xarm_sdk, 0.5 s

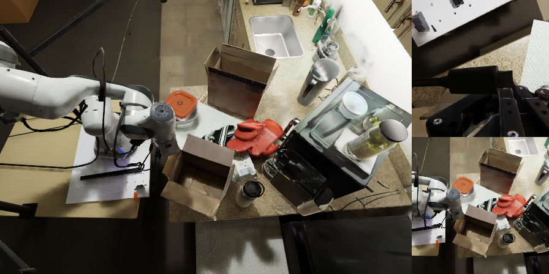R 238 -139 249, -15 6 -99, 44 90 -1, 0. Camera 390 -531 1128, 4 45 -89, 100 -9 0
arm.set_servo_cartesian([238.3, -139.3, 248.5, -179.3, -9.6, 154.0])
arm.set_gripper_position(0)

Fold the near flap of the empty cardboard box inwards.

arm.set_servo_cartesian([234.9, -144.0, 252.0, -180.1, -10.1, 154.3])
